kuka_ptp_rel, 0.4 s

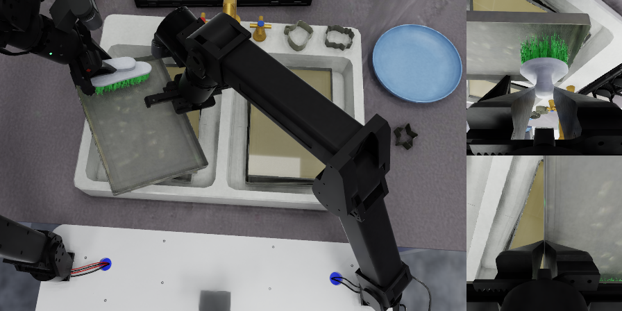R joints 45 127 121 -68 -11 23, 301 82 120, -1 33 -94, -44 84 30, 2. L joints -3 92 92 -73 26 53, 336 210 205, 21 -45 -87, 88 48 -3, 23. Camera -14 -32 816, 31 2 -95, 7 -100 1

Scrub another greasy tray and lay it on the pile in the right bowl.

R: PTP_REL {A1 0.00, A2 0.10, A3 0.05, A4 -0.26, A5 0.21, A6 0.02}
R: GRIP(0.0)
L: PTP_REL {A1 0.43, A2 -0.80, A3 -3.00, A4 2.10, A5 0.12, A6 0.43}
L: GRIP(0.0)
